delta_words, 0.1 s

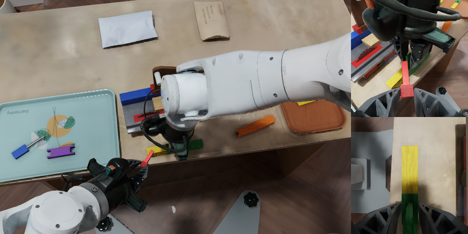R -4 779 297, -15 99 -5, -20 2 98, 17. L -79 691 208, 48 64 59, 78 -1 -62, 14. Camera 824, 0 90 43, 100 0 0

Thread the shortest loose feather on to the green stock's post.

R down 3 tipaway 0 close 17 L right 0 tipaway 0 close 14
